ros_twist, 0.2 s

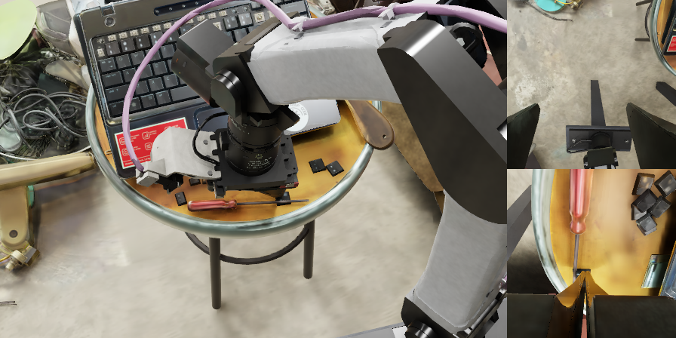R 232 -106 18, -1 9 -100, 100 -7 -1, 0. L 277 280 317, 47 2 -88, 3 -100 0, 87. Camera -120 4 713, 48 -12 -87, -23 -97 0

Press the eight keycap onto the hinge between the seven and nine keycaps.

right_twist: {linear: {x: -0.003, y: -0.002, z: 0.000}, angular: {x: 0.00, y: 0.00, z: 0.00}}
right_gripper: {position: 0.000}
left_twist: {linear: {x: 0.000, y: 0.000, z: 0.000}, angular: {x: 0.00, y: 0.00, z: 0.00}}
left_gripper: {position: 0.087}
